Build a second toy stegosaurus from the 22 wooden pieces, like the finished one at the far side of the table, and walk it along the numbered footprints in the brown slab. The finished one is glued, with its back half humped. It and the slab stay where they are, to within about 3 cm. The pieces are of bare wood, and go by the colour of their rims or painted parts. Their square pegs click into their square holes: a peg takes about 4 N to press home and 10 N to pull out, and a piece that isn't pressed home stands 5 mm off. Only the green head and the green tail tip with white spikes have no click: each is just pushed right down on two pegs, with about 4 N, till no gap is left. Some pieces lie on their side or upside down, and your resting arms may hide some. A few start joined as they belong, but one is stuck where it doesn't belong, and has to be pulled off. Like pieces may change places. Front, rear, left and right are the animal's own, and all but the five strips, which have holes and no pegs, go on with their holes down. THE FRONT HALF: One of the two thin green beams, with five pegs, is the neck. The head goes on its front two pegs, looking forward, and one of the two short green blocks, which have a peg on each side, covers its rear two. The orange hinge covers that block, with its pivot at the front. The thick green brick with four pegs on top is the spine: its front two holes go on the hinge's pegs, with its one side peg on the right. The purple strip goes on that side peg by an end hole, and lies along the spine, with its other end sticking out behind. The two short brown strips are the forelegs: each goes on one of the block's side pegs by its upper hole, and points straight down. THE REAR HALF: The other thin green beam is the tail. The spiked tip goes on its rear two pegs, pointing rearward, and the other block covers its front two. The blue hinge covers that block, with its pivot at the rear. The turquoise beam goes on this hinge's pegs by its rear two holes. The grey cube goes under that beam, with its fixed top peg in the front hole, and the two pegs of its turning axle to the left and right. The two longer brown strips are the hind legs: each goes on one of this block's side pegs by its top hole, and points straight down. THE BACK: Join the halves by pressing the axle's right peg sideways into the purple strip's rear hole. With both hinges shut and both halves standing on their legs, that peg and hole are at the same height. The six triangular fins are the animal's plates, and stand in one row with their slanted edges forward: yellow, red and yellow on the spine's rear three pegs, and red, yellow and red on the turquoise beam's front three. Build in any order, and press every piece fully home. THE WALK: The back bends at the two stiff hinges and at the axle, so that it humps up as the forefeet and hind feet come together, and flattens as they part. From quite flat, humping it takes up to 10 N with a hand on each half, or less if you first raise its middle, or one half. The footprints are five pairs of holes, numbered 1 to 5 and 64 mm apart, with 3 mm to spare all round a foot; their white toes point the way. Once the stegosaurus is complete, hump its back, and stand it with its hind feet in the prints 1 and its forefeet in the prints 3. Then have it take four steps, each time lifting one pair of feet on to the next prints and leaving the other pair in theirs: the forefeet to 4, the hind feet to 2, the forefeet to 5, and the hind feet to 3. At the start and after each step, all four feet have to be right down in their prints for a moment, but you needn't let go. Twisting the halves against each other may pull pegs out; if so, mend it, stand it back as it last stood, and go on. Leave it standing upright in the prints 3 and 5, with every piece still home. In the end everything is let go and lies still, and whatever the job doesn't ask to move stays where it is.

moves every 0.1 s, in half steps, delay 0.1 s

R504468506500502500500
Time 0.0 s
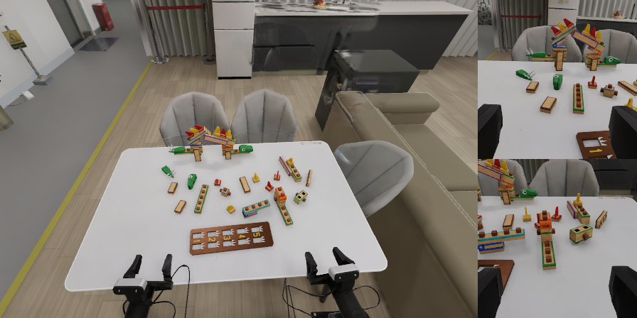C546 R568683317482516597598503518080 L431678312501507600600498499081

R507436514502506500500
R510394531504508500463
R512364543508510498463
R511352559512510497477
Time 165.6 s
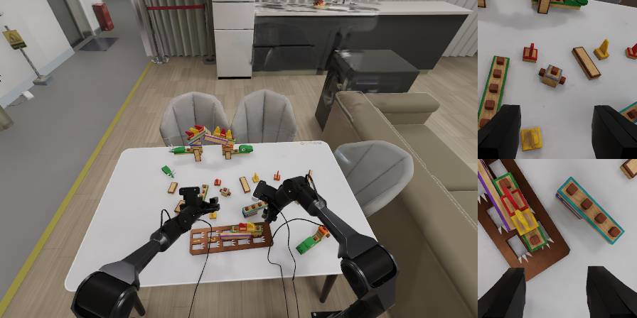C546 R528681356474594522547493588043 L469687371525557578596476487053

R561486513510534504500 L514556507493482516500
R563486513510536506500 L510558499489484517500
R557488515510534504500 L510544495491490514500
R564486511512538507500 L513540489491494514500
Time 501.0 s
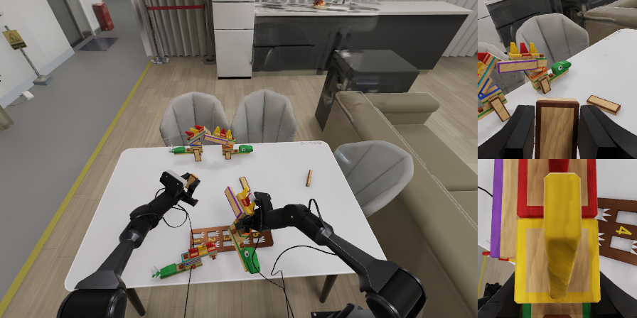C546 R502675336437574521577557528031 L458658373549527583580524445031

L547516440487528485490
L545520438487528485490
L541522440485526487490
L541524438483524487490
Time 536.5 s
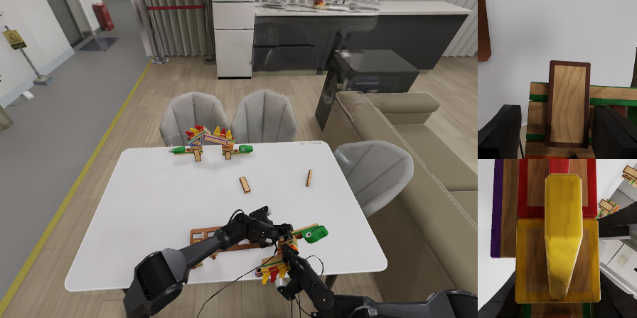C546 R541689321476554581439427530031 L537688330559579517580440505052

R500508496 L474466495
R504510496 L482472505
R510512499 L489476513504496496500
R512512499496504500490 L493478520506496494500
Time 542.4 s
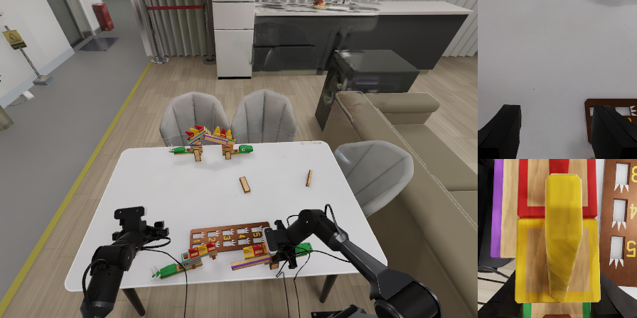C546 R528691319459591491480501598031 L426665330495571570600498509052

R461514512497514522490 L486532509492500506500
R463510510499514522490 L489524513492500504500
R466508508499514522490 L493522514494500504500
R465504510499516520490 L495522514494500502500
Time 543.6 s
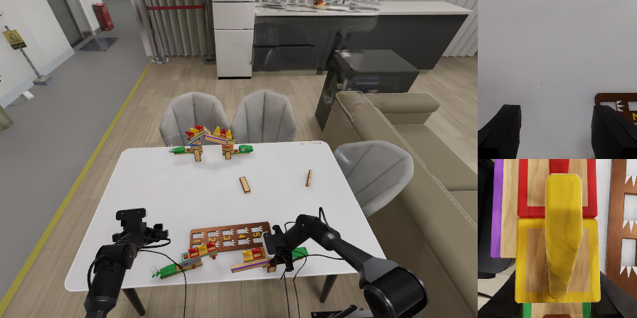C546 R527701320458590491481501598031 L424669332493574567600501509052

R467484512499516518490
R467484510499516518490
R467482510499516518490
R472482509499514516490
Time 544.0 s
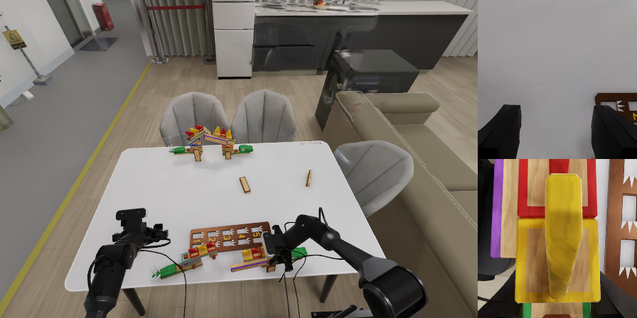C546 R526701321456589492483501599031 L424669332493574567600502509052

R478486505499512514490
R482488503499508510490
R488490501500506508490
R494492500
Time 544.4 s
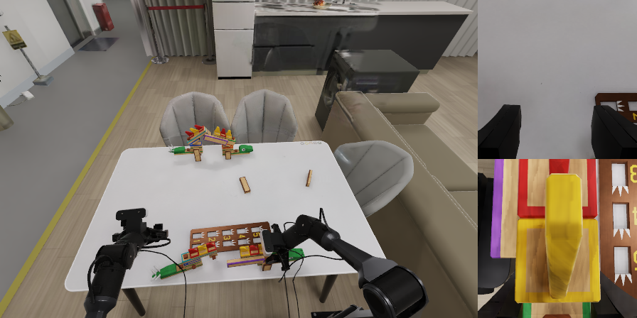C546 R524700322451587493488501599031 L424669332493574567600502509052

R496494500
hold
hold
hold
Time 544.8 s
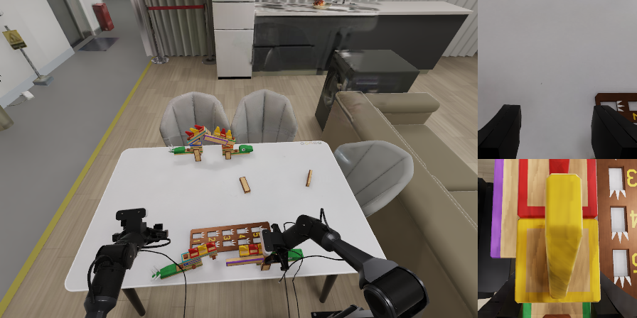C546 R523700322450586494488500599031 L424669332493574567600502509052

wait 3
R502506500
R502510500
R502514500
R500516500498500498490
R500520500
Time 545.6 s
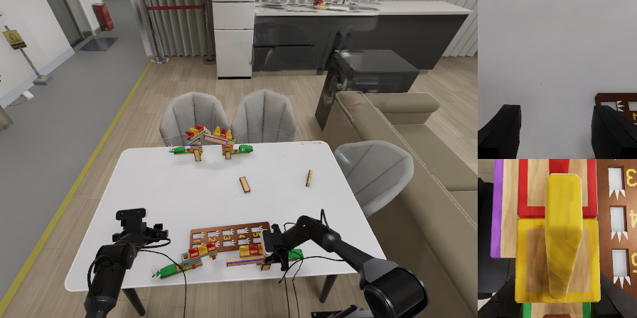C546 R524701322450586495488499599031 L424669332493574567600502509052

R500522500
R500526498
R500526498
R502526498
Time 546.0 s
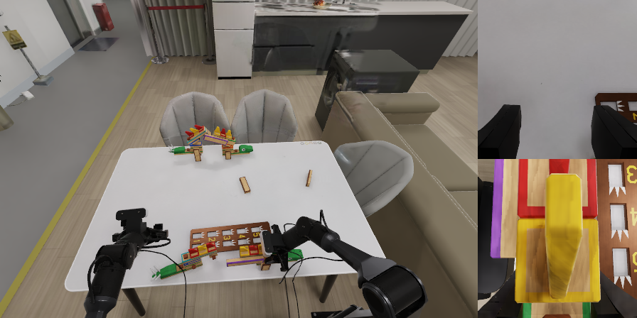C546 R524703322450586495489499599031 L424669332493574567600502509052

R502524498
R502520498
R502514498
R502512496
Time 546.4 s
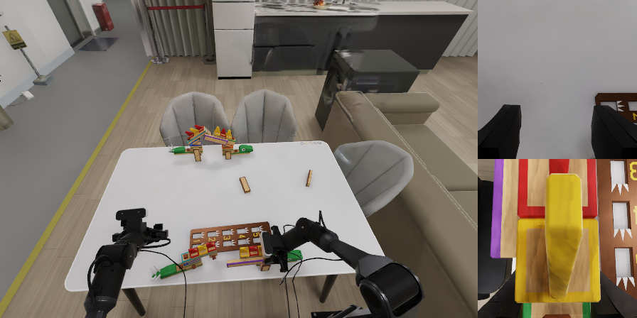C546 R524705322450586495488499599031 L424669332493574567600502509052

R502510496
R502510496
R500510496
R500508496
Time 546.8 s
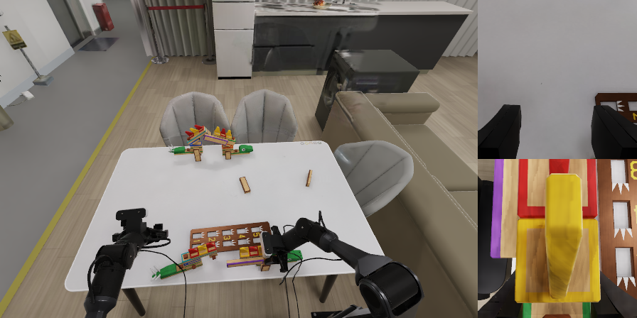C546 R524705322450586495489499599031 L424669332493574567600502509052

R500504496
hold
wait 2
R500500498500498498530
R500500498500498498530
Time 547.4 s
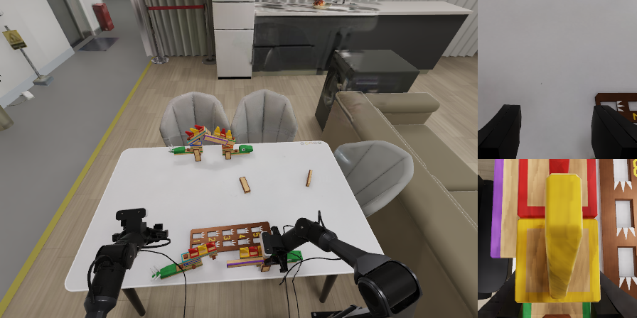C546 R524706322450586494489500599036 L424669332493574567600502509052

R504494498500498500525 L504500498496494492500
R508486500500500500506 L506498496493488482500
R514476503 L510508495489480471509
R520466505 L514520493488474465509
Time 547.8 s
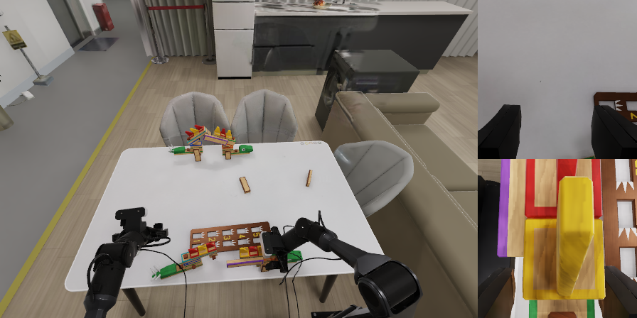C546 R524705322450586493489501599060 L425669331494576565599497513056

R524462505 L516530491486470461505
R526460503 L517532489484468461500
R526460501 L519534487484468461500
R526460501 L519536487482468461500
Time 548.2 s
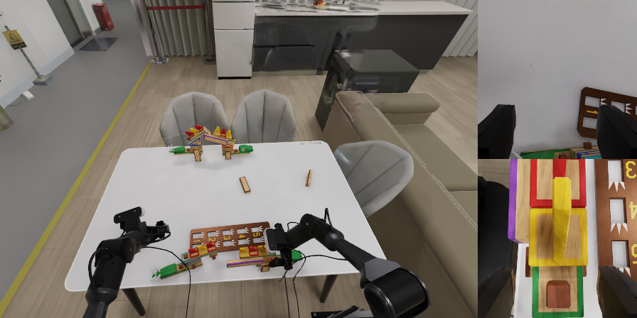C546 R527699322450586494489501599060 L427673330498581558593480530061

R524462503 L519538485482468461500
R524462503 L521540483480468461500
R530464508502510496500 L523540479480468463500
R535464514500518492500 L523542477478468463500
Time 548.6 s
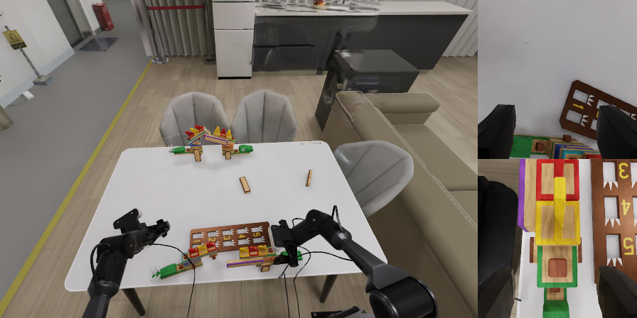C546 R531693323450586494489500599060 L429677329504585553582467547061

R543470522503532490500 L523542475476466463500
R547476528503540490500 L525540475476466461500
R547480530503546490500 L527538475474466463500
R546484532503548490500 L527538473474466463500
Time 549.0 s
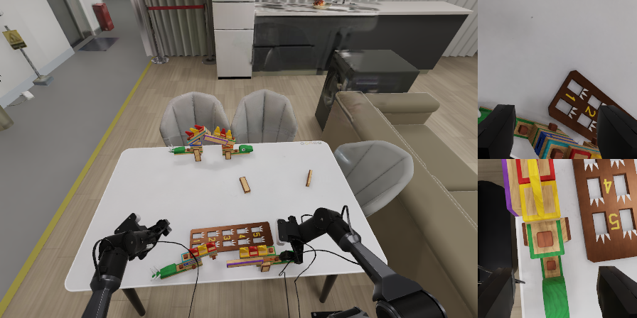C546 R537689325454589502508501600060 L432682328510588546566459563061

R546482534506550492500 L529536471474466463500
R548482536508550492500 L529536471474466463500
R548480538510550495500 L532534470472466463500
R548482536510550495500 L534534470470466462500
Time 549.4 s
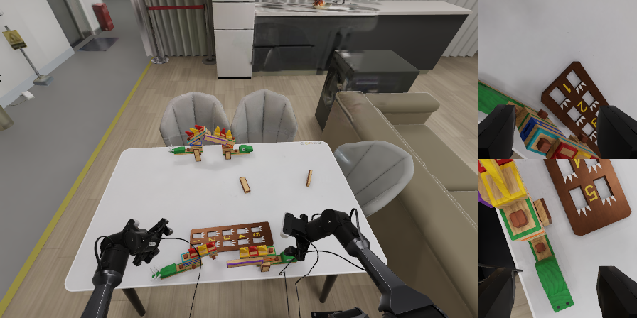C546 R544686328460591513533500594060 L434685326516590540546457578061

R550482537510550495500 L534532468470466462500
R550480537512550497500 L536530466470466462500
R552480537514552497500 L538530464468466462500
R552478537516552499500 L540528464466466462500
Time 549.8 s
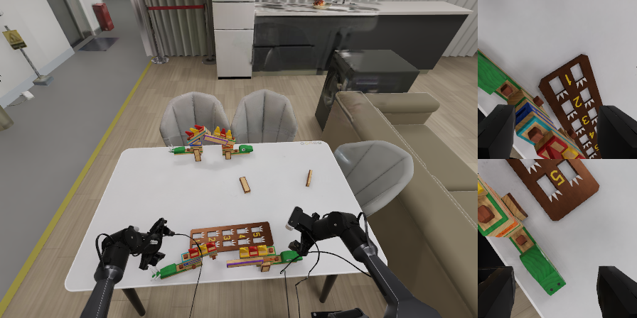C546 R550683331467591525556498583060 L437688325523591534524461589061

R554476535516550499500 L540526464466466462500
R554474537518550501500 L540524464466466462500
R554472537520550501500 L542522462464466462500
R554470537520550501500 L544520462464466462500
